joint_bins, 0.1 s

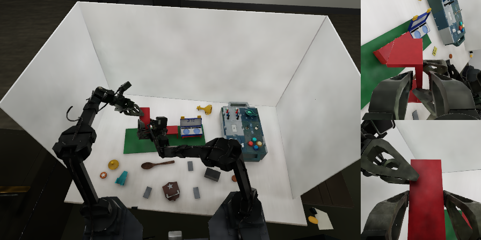R joints 54 25 20 41 -45 0, 414 132 234, 88 45 -14, 34 -81 -49, 56. L joints 2 19 -2 -47 83 41, 431 150 266, -6 -73 -69, -46 -59 66, 24. Camera -167 -8 1059, 57 -4 -82, -6 -100 1

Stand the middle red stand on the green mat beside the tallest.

128 128 128 128 128 128 57 131 128 124 129 132 127 90
